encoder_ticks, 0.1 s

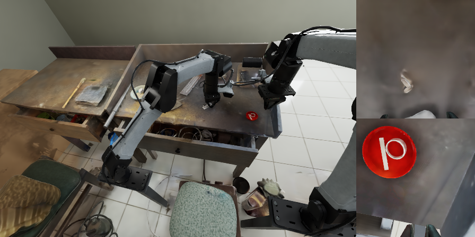R joints 16 113 93 -71 0 1, 354 -206 99, -2 0 -100, 26 -96 0, 9. L joints -34 150 137 -74 0 40, 424 18 15, 4 -3 -100, -96 -27 -3, 35. Camera -94 -3 559, 57 24 -79, 23 -96 -12
2233,3330,3107,1237,2046,2059,9,1656,3758,3612,1205,2047,2503,35

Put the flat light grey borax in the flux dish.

2233,3330,3107,1237,2046,2059,9,1656,3758,3613,1205,2046,2503,37
